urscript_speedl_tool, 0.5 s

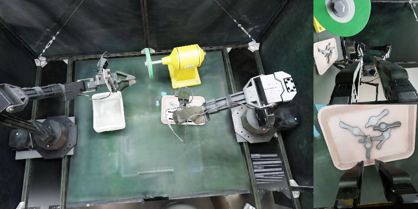R 100 996 270, 7 97 24, 99 -3 -15, 25. L -110 824 393, 99 0 16, -1 -100 5, 24. Camera 1044, -1 95 32, 100 1 0

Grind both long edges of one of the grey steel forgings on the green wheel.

speedl(in_tool([-0.004, 0.000, 0.017, -0.01, 0.01, 0.00]), a=5) # right
rq_move(152) # right
speedl(in_tool([0.000, 0.000, 0.000, 0.00, 0.00, 0.00]), a=5) # left
rq_move(158) # left
